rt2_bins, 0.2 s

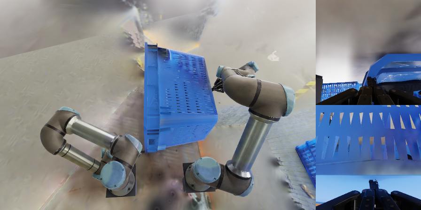R 584 -418 421, 2 66 -75, 100 -3 0, 1. L 258 121 64, 12 -90 -42, 99 10 6, 1. Camera -154 12 1458, 52 -2 -85, -5 -100 -1

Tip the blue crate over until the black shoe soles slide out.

0 128 129 129 130 128 128 255 128 128 128 128 128 128 249
